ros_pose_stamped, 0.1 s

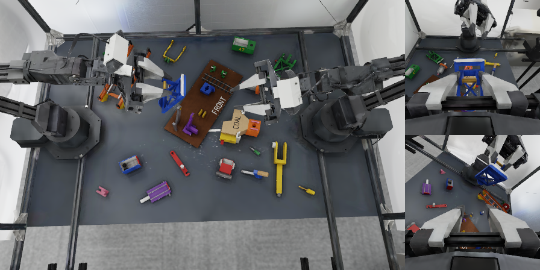R -27 -97 344, -4 95 -32, 84 20 50, 38. L 0 77 363, -2 -93 -36, -100 1 5, 34. Camera -319 -13 968, 30 1 -95, -2 -100 -1
right_pose: {position: {x: -0.0266, y: -0.0969, z: 0.3441}, orientation: {x: -0.379, y: -0.718, z: -0.504, w: 0.295}}
right_gripper: {position: 0.0375}
left_pose: {position: {x: 0.0003, y: 0.0767, z: 0.3635}, orientation: {x: 0.590, y: -0.575, z: 0.385, w: 0.416}}
left_gripper: {position: 0.0340}

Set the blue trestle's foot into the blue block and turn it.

right_pose: {position: {x: -0.0305, y: -0.0750, z: 0.3609}, orientation: {x: -0.340, y: -0.758, z: -0.508, w: 0.228}}
right_gripper: {position: 0.0367}
left_pose: {position: {x: 0.0003, y: 0.0766, z: 0.3633}, orientation: {x: 0.590, y: -0.576, z: 0.385, w: 0.415}}
left_gripper: {position: 0.0000}
